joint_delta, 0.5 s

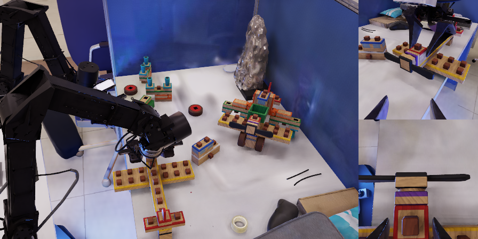R joints 5 103 69 -40 -34 -68, 357 -166 74, 12 58 -80, 98 -20 1, 45. L joints -31 108 35 61 32 10, 311 -17 96, 38 -91 -18, -92 -38 0, 45. Camera 161 -819 740, 31 71 -63, 92 -40 0

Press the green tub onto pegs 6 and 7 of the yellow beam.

R460466552384490449499 L500500500500500500501
